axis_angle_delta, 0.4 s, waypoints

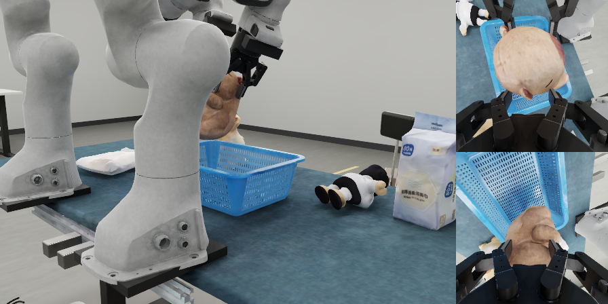R 323 -71 267, -10 46 -88, -91 31 27, 59. L 358 40 273, -31 -35 -88, -94 27 22, 59. Camera -433 -838 342, 69 70 -21, 71 -70 0

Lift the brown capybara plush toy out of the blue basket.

right position: 8.2 -2.1 0.3; rotation: 0.30 0.14 0.94 3.1
left position: 7.6 -3.8 -0.3; rotation: 0.34 0.89 0.30 3.2; gripper: 5.9
